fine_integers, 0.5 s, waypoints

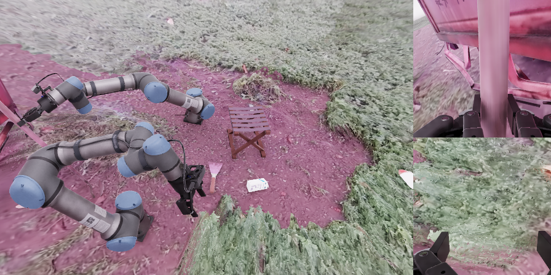R 373 -543 430, 48 -2 -87, -1 -100 1, 87. L -524 -403 506, -43 -86 -25, -79 50 -35, 27. Camera 569 -1113 1304, -22 72 -67, 96 29 0
37272,-54332,43035,30258,-116,7819,8743,-52359,-40346,50563,7003,-18271,10187,2718

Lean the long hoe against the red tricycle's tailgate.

37272,-54330,43037,30259,-115,7819,8745,-52867,-40799,49991,7043,-18271,10184,13
